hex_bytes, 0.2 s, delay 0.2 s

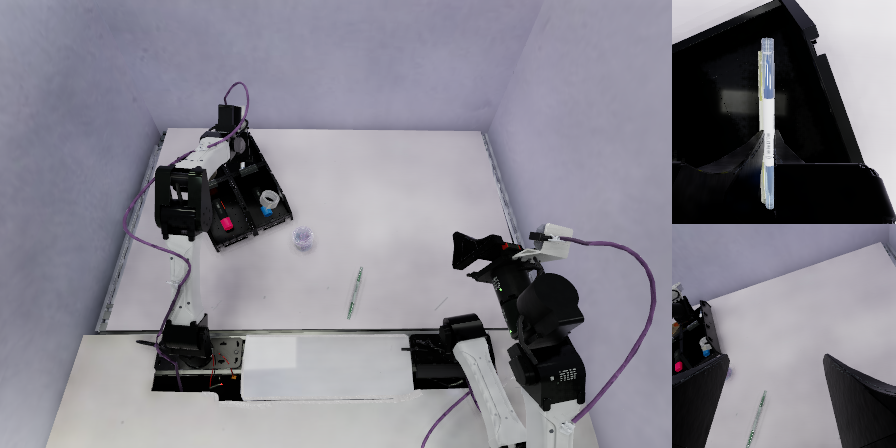R 281 605 325, -7 9 99, 93 38 3, 82. L -278 895 767, -7 75 66, 99 0 10, 8. Camera 942, 2 86 51, 100 -2 0

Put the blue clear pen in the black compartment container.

8008008008008008000008028008017F680580EC04
